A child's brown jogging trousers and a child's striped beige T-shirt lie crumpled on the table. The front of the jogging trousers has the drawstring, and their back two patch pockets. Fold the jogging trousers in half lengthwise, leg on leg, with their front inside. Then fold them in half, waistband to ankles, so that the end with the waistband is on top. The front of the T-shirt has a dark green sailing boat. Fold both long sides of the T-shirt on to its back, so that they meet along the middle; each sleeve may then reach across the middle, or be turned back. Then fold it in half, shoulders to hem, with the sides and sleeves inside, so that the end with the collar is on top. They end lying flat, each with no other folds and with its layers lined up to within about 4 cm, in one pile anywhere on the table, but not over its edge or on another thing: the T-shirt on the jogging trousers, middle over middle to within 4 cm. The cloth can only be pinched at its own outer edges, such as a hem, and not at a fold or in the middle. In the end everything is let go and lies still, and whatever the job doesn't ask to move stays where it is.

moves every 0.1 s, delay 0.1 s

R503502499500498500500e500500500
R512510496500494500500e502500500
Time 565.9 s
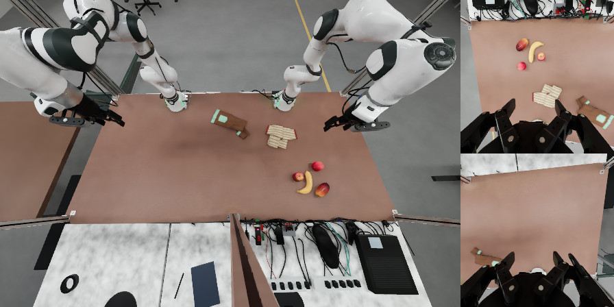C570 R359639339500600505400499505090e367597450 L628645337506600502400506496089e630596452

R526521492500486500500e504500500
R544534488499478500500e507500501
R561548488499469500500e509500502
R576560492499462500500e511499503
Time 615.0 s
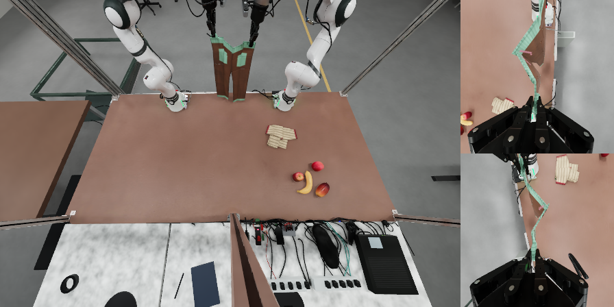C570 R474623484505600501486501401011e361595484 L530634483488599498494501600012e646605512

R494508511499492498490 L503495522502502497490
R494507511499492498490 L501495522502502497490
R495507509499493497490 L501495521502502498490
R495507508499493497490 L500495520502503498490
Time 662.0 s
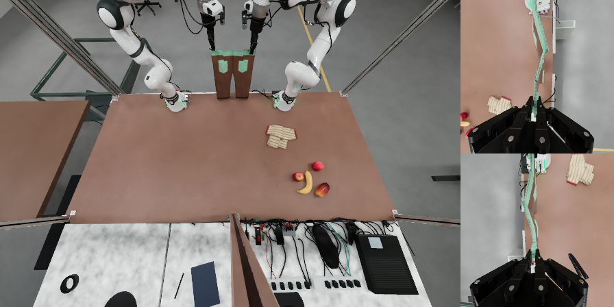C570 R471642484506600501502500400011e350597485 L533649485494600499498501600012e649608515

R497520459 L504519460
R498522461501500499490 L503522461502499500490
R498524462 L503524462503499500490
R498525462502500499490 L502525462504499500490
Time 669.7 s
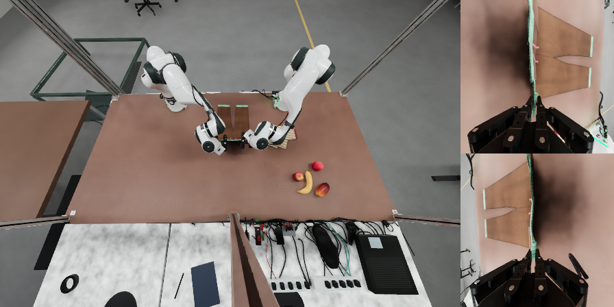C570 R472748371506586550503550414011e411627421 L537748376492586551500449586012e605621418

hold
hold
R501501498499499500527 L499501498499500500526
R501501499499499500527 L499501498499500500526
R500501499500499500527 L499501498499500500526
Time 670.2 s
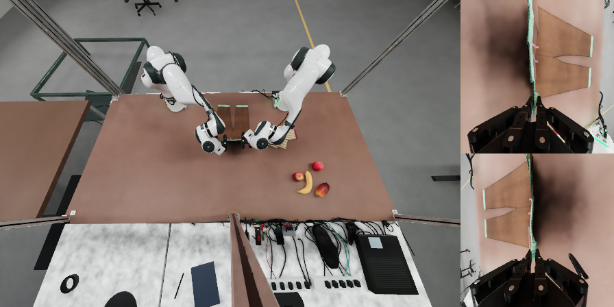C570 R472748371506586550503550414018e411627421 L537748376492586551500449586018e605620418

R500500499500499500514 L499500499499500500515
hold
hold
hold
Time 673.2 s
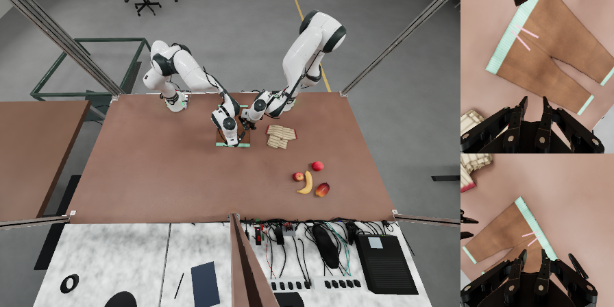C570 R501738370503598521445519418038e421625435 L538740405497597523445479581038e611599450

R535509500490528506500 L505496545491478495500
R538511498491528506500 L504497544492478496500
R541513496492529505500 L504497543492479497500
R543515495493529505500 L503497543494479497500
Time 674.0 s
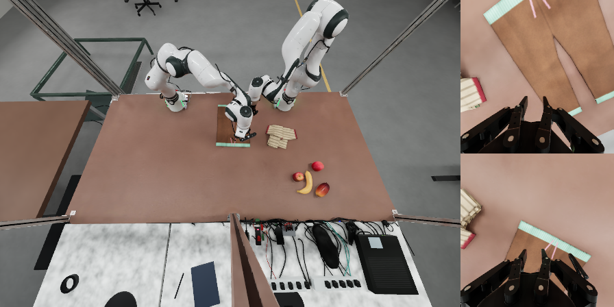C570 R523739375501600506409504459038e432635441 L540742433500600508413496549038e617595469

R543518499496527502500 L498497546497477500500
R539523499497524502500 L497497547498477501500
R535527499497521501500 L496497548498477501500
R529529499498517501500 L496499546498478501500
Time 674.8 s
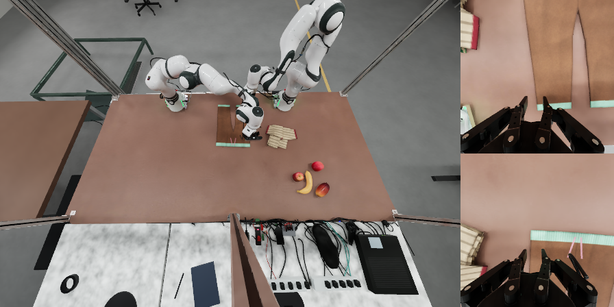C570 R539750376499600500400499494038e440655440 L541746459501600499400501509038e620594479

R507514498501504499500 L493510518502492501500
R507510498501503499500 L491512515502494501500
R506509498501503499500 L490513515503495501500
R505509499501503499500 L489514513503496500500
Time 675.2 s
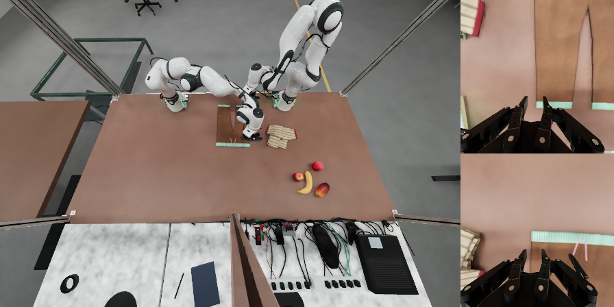C570 R540753376499600499400499495038e441658440 L542748463500600497400500501038e619595480

R504508499501503499500 L489514510504497500500
R504507500501503499500 L489514508504498500500
R504507499501503499500 L488513508504498500500
R504507499501503499500 L488512508504499500500
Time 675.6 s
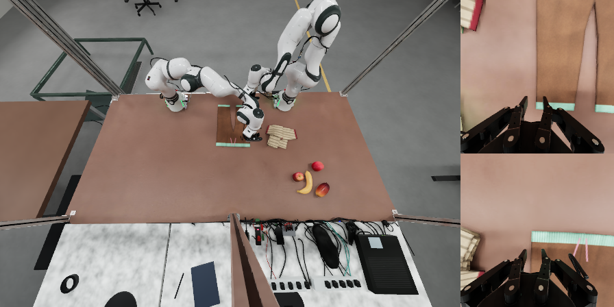C570 R540754376499600499400499495038e441659439 L543752464500600496400500499038e616595477

R503506499501503499500 L488510508504499500500
R502505500 L487507507505499501500
R501502500 L487504507504499501500
L487502505504499501500
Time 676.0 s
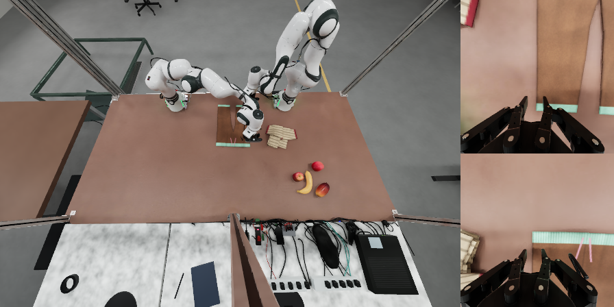C570 R541756376500600500400500497038e442661439 L543754465500600497400500498038e613595473

L487501505503499500500
R500498500 L487501505503499500500
L487501505503499500500
L487501505503499500500
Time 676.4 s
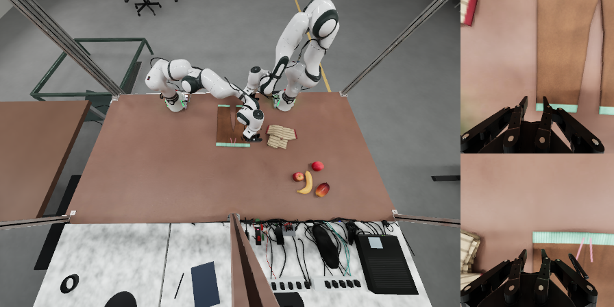C570 R541755376500600500400500498038e442662439 L543755465500600497400500498038e612596472

L489501504503499500500
L493501503
L498501502
hold
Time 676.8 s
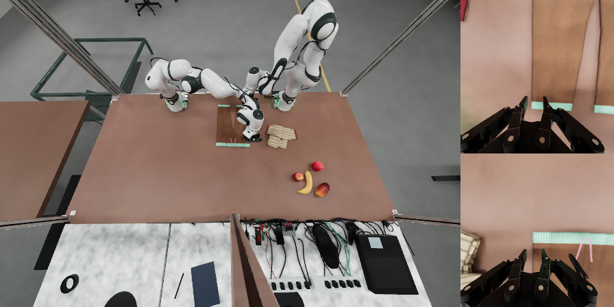C570 R541755376500600500400500498038e442662439 L539755466500600500400500497038e610596469

L502499499
L502498498
L502498498
L502498498
L502498498
L502498497
L501498497
L501497497
L501497497
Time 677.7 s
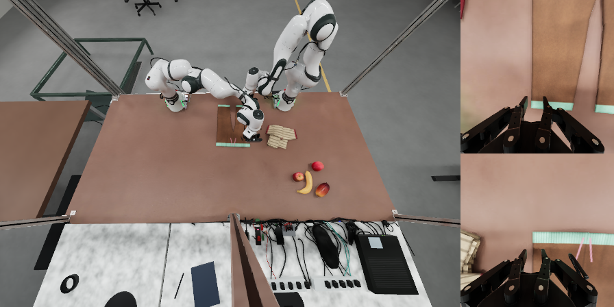C570 R541755376500600500400500498038e442662439 L539755467500600501400500497038e610596468

L501497497
L500498497
L501498498
hold
hold
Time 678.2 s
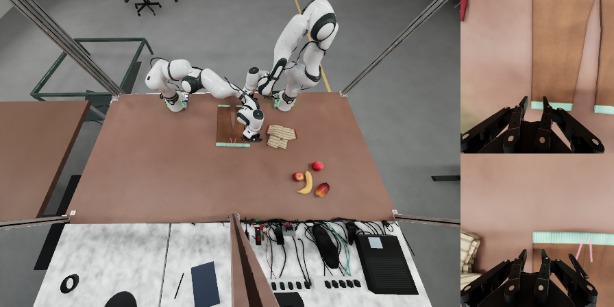C570 R541755376500600500400500498038e442662439 L539755466500600500400500497038e610596469

hold
L502501501
L502501501
R499502499 L502503501
R500504499 L503505501
R500507499 L503507501500501500500
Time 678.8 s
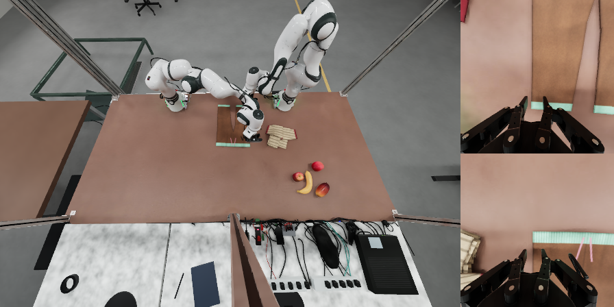C570 R541755376500600500400500498038e442662439 L539755466500600500400500497038e610596469

R501509498 L503510501
R501509498500501500500 L501511501
R503510497 L500513502502500501500
R504510497 L499515504503500501500
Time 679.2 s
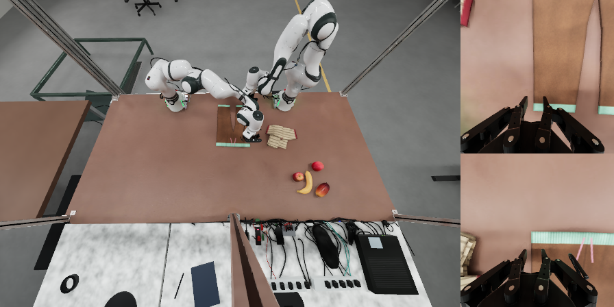C570 R540758376499600501400499498038e442663438 L541755465501600497400501500038e610596469

R506508496 L499516506504499502500
R506508496 L498518509505498501500
R507508496 L498519511505498501500
R507508496 L497519512505498501500
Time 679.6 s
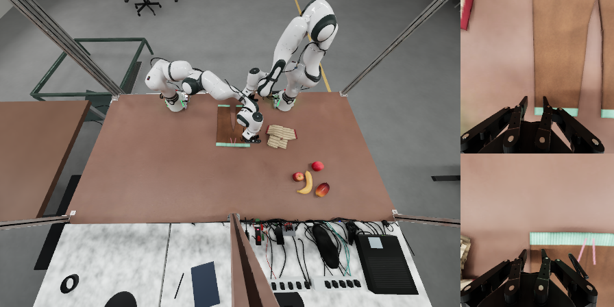C570 R540760376498600501400498499038e442664438 L542757463501600496400501501038e609597467

R507508496 L496519512505498501500
R507509496 L495518512505498501500
R507509496 L494518511505498501500
R507509496 L493517511505498501500
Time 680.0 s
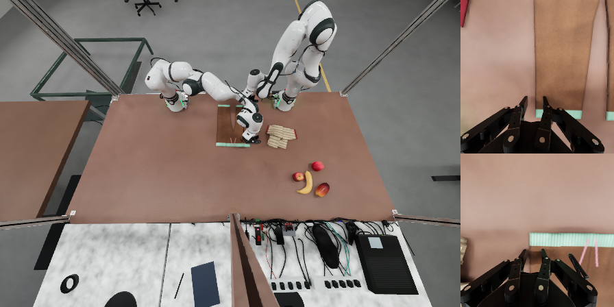C570 R540762376498600501400498499038e442666438 L543760463501600496400501501038e607598463

R507510497 L492516510505498501500
R507509497 L492514510505499500500
R500500500500500500500 L500500500500500500500
L500500500
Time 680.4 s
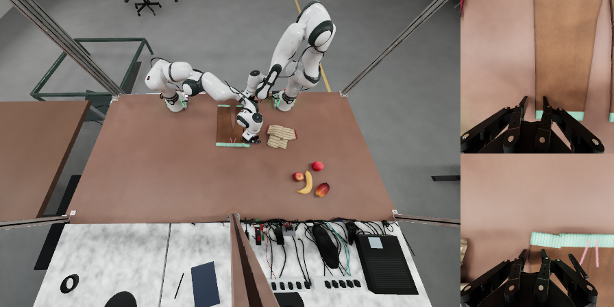C570 R540762376498600501400498499038e442666438 L543761464500600496400500500038e605598462

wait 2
L500501500
L500502501
L499503503502499500500
L498504505
L497505506503499500500
L495507508504498500500
L495507508505498500500
L495508509505498500500
L495508509505498500500
L495508509505498500500
L495508509505498500500
L495508509505498500500
L494507508505498500500
L495506507504498500500
L496505505503499500500
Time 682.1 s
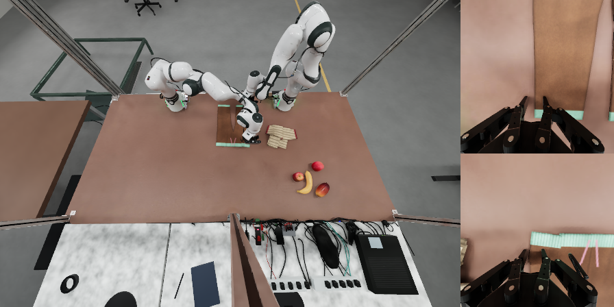C570 R540762376498600501400498499038e442666438 L542762465500600498400500500038e604599461

L500500500500500500500
hold
hold
hold
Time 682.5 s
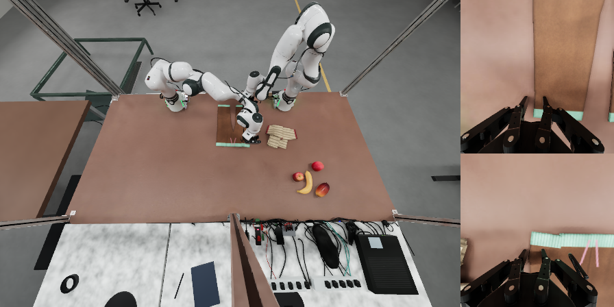C570 R540762376498600501400498499038e442666437 L542762465500600498400500499038e604599460

R502498499 L499498502
R505497498 L498497504
R505497498 L498497504
R506497497 L499497503
R506499496 L499497501
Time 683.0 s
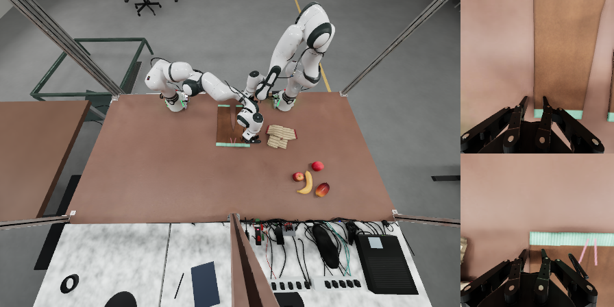C570 R540761377498600502400498499038e442667437 L541762466500600499400500498038e604599460

R505499496 L501498499
R505499496 L501498498
R505499496 L502498497
R504499496 L502498497
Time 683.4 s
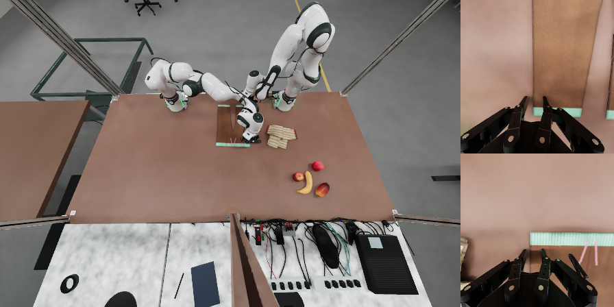C570 R540761377498600502400498499038e442667437 L541762467500600499400500498038e604599460

R503500497 L502498498
R501500498 L502498498
L502498498
L501498498
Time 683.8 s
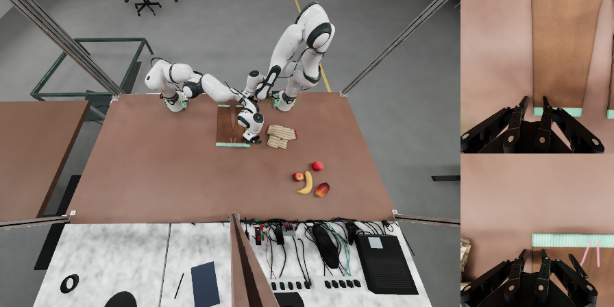C570 R541761376498600502400498499038e441669436 L541762467500600500400500499038e604599460

L501498497
L500498497
L500498498
L500498498
L500498498
L500498498
L500498499
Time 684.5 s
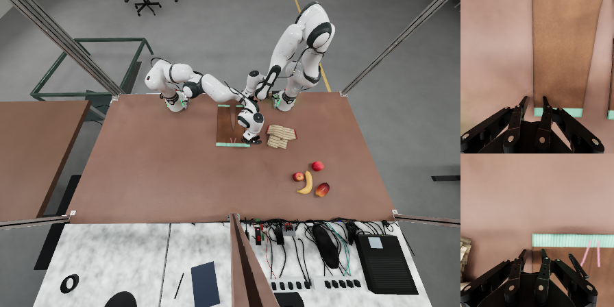C570 R542761376499600502400499499038e441669436 L541762466501600499400501499038e604599461

hold
hold
hold
L501501501
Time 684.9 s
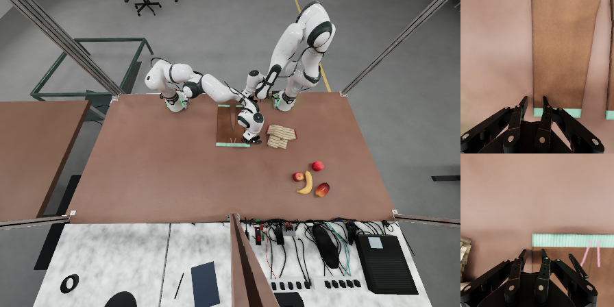C570 R541761376499600502400499499038e441669436 L541761466500600498400500499038e604599461

L502501501
L501501501
L501501501
R499499500500500500462 L501501501500500500462
R499499501500500500462 L501501501500500500462
R499499501500500500465 L501501501500500500464
R500499501500500500483 L501501501500500500480
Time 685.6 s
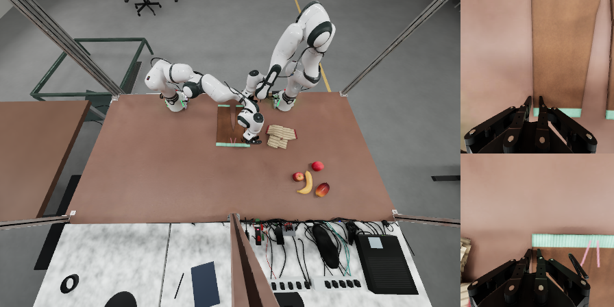C570 R541761376498600501400498499015e441669436 L541761466500600498400500499016e604599461

R500499501500500500488 L501501500500500500489
R500500501500500500488 L501501500500499500489
R500500501500500500488 L501501500500499500489
hold
hold
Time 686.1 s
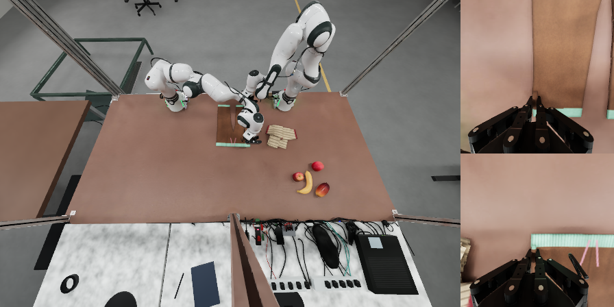C570 R541761376498600502400498499012e441669436 L541761466501600498400501499011e604599461

hold
hold
hold
hold
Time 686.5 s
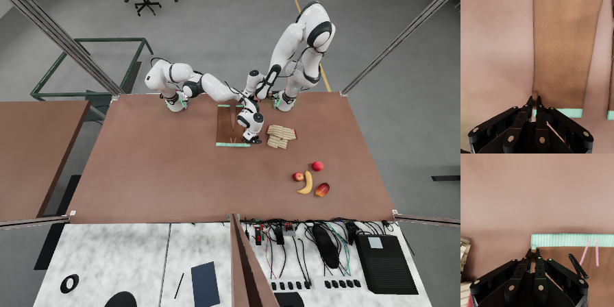C570 R541761376498600501400498499012e441668437 L542761466501600498400501499011e605599462

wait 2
R500497499 L498496500
R499493499500500499490 L497492500
R497483498500500497490e499468508 L495482501501501499490
R494475499500500495490 L493472500501501498490
R490464500500499494490 L491460497500502496490
R486457502501499493490 L488451495498502496490
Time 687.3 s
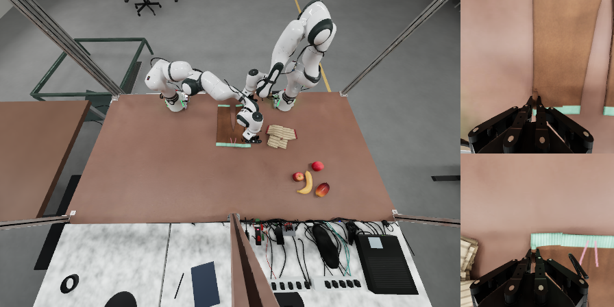C570 R542757374502600499400502500012e441663438 L541758468502600501400502498011e607598465

R482453504502499492490 L484447497498502496490
R479453504502499491490 L482446500499502496490
R475456505502499490490 L478449504501501495490
R472459506503499489490 L475453507503501494490
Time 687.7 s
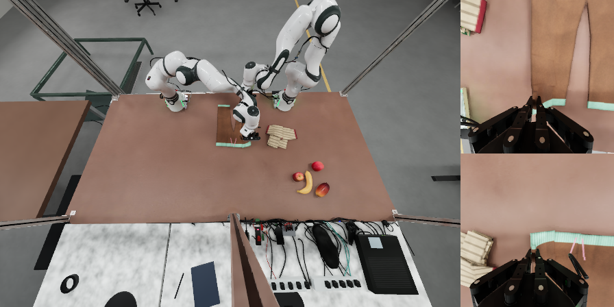C570 R539744373509600498400509500012e438645442 L537745465507600498400507498011e616595477

R469461506503499489490 L470456508504501494490
R467461505503499488490 L466459509505501493490
R466461505502499487490 L464461507505501493490
R466461504502499486490 L463463505504501492490
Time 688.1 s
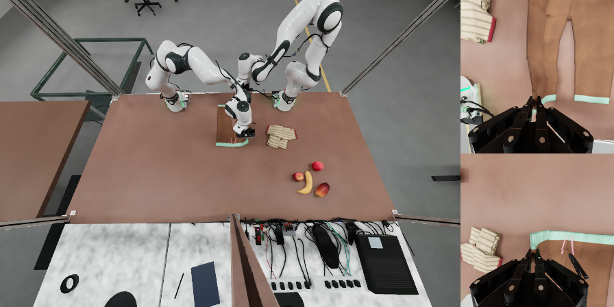C570 R531733373519598498402519499012e429629445 L530731466512599497401512498011e619595480

R465464505502500485490 L459469504504501491490
R464466504502500484490 L455475506505500489490
R462469503502500481490 L450481507507500488490
R459471501501500480490 L446485508508499487490
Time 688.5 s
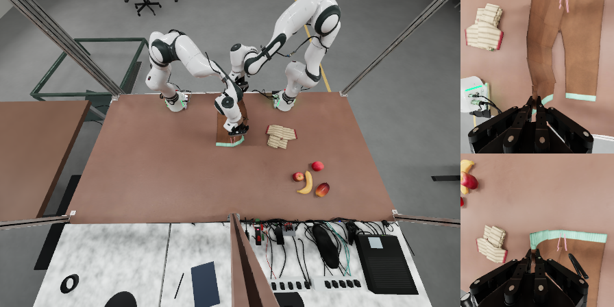C570 R521724374532595499405532499012e418616448 L522719465519598493402519498011e614596475

R457475498501500479490 L443491508509499486490
R455477497501500480490 L442495509509499486490
R456483496500501481490 L442503510509499487490
R457489494500501482490 L442510509508499488490
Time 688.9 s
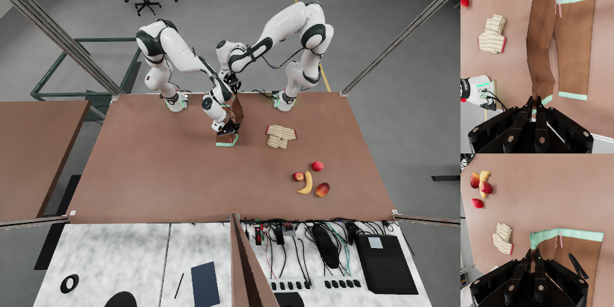C570 R509719375549587501413549499012e405606449 L509714465530595494405530497011e599601461

R459497493499501484490 L444518507508500488490
R461502492499501485490 L445522506507500489490
R464507490499502487490 L447527504507499490490
R467510490499502488490 L449531503506499491490
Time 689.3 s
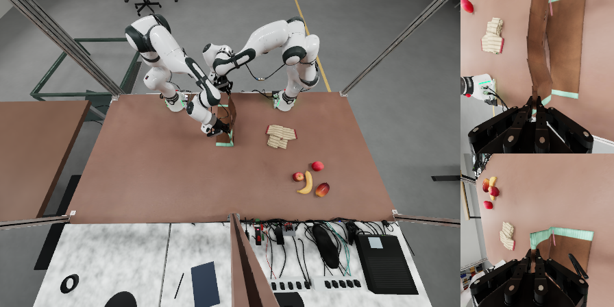C570 R495722376560580502420560499012e397602449 L495717466539592495408539498011e581615453

R471514490500501489490 L453536502506499493490
R475516489500501490490 L457540502506499494490
R478519487499501491490 L461543502505499494490
R480522485499502492490 L464545501505499495490
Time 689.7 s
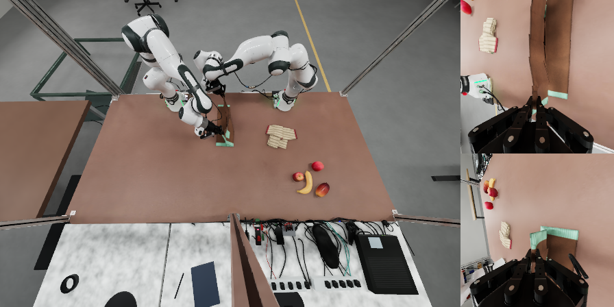C570 R484730378565576502424565500012e394602448 L483725467543590496410543498011e567629453

R490515483499502493490 L474535500505499496490
R493518481499502494490 L478535499506500496490
R497519479498502495490 L482533497506500497490
R497520478498502495490 L483532496506500497490
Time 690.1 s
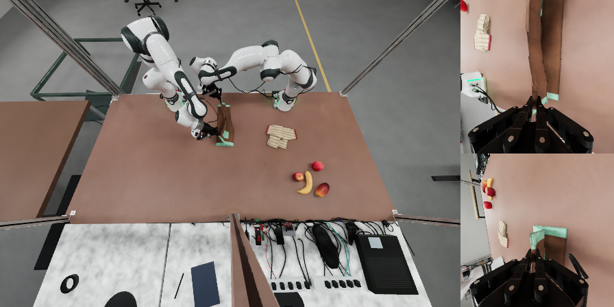C570 R477737379567574503426567500012e394602446 L476734468545589497411545497011e558642456

R500514477498502495490 L488526496506501497490
R501512476498502495490 L490525496505501497490
R502510476498502495490 L492524496505502497490
R503509475498502495490 L493523496505502498490
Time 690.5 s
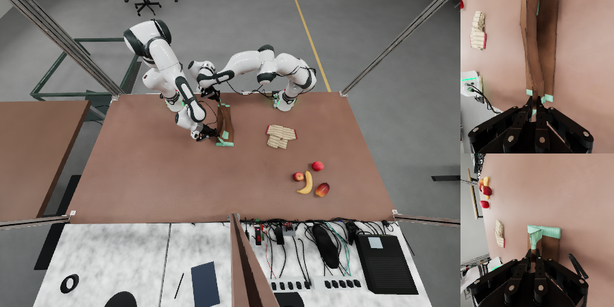C570 R475743380567574503426567500012e397604443 L472739468545589497411545496011e555649458

R503508475498502495490 L495523496505502498490
R504507475498503495490 L496522495505502498490
R505505474498503495490 L497520495505502498490
R505505474498503495490 L496520495505502498490
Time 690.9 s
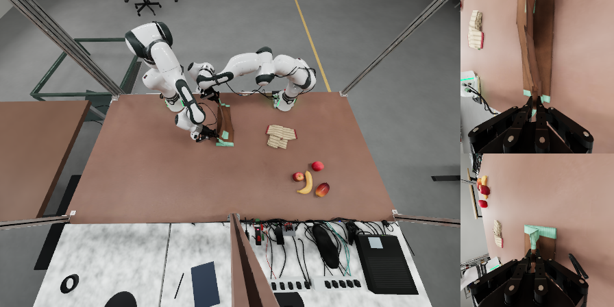C570 R473746380567574504426568500012e398605442 L471742468545589497411545496011e554653460

R505505474497502495490 L496521495505502498490
R505505474497502495490 L497521495505502497490
R506503474497503495490 L499519495505501497490
R507501474498503495490 L500517495505501497490
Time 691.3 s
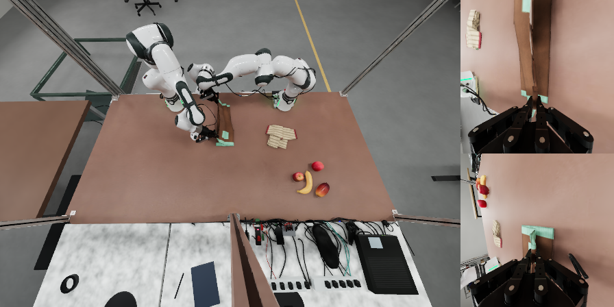C570 R473748380568574504426568500012e399606441 L469744468545589497411545496011e553655461

R508499474498503495490 L501515495505501498490
R508498474498503495490 L501513494505502498490
R508498473497503495490 L502512494505502498490
R508498473497503495490 L502512494505502498490
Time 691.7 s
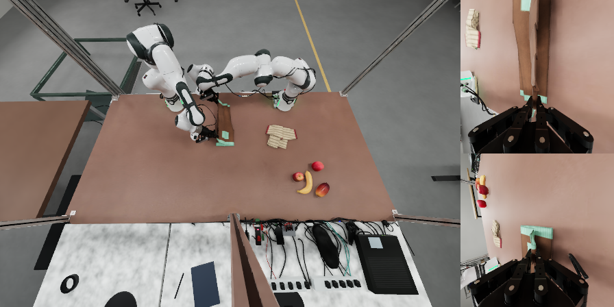C570 R473748380568573503427568500012e399606441 L469745468545589497411545497011e552657461

R507499476498502496490 L502511495505501498490
R506500481 L501509496504500498490
R505501489 L500505498503499499490
R504501496
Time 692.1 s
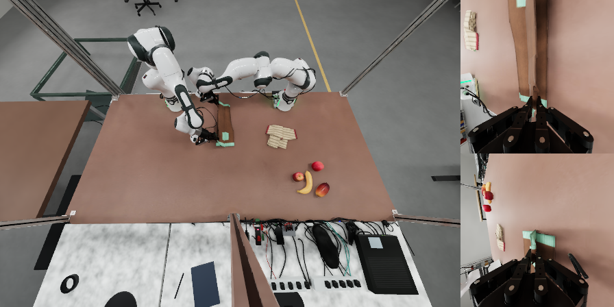C570 R474748374571571501429571501012e400608439 L470749466547588499412547499011e552660461

R502500501 L499497504
R501498503 L500496505
R500497504 L501496504
R500497504 L501498502
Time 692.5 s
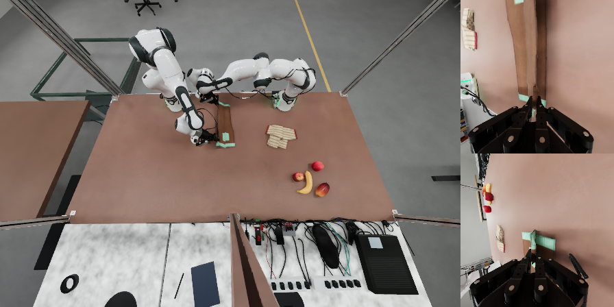C570 R474748373571570500430571500012e401609438 L469749466547588501412547500011e551662461

R500497504 L502499500
R500497504 L502499500
R500497503 L502499500
R500497503 L502499500
R499497502 L502499500
